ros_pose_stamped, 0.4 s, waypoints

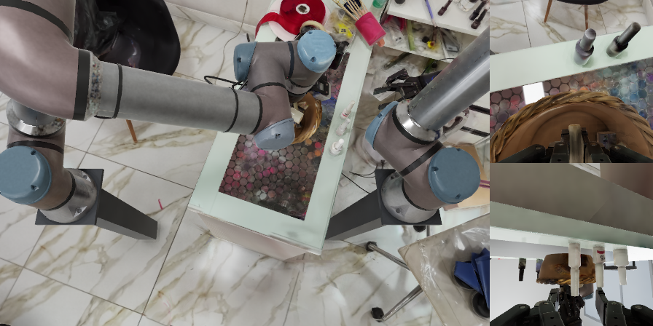R 271 -405 84, -16 96 -22, -99 -17 1, 45. L 247 -116 82, 14 12 -98, 84 -55 6, 14. Camera -206 -8 897, 33 -1 -95, 0 -100 1
right_pose: {position: {x: 0.2705, y: -0.4048, z: 0.0838}, orientation: {x: -0.595, y: 0.507, z: 0.479, w: 0.400}}
right_gripper: {position: 0.0454}
left_pose: {position: {x: 0.2474, y: -0.1155, z: 0.0825}, orientation: {x: -0.875, y: -0.476, z: -0.091, w: 0.017}}
left_gripper: {position: 0.0142}

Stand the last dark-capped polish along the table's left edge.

right_pose: {position: {x: 0.2706, y: -0.4049, z: 0.0837}, orientation: {x: -0.595, y: 0.508, z: 0.478, w: 0.400}}
right_gripper: {position: 0.0452}
left_pose: {position: {x: 0.2290, y: -0.1115, z: 0.0421}, orientation: {x: -0.892, y: -0.441, z: -0.055, w: 0.080}}
left_gripper: {position: 0.0002}
